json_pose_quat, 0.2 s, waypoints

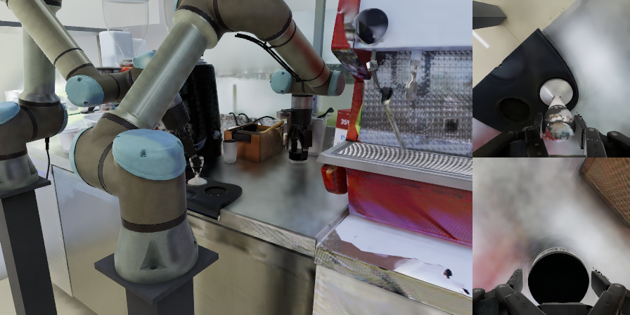R 743 -245 30, 0 1 -100, 64 77 0, 87. L 342 -107 82, 30 -25 -92, 64 76 1, 43. Camera -353 -775 370, 77 57 -28, 60 -80 0
{"right": {"position": [0.743, -0.245, 0.030], "rotation": [0.001, -0.340, -0.940, -0.003], "gripper": 0.087}, "left": {"position": [0.342, -0.107, 0.082], "rotation": [0.189, 0.337, 0.920, -0.066], "gripper": 0.043}}

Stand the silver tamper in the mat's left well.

{"right": {"position": [0.743, -0.244, 0.028], "rotation": [0.002, -0.341, -0.940, -0.002]}, "left": {"gripper": 0.002}}
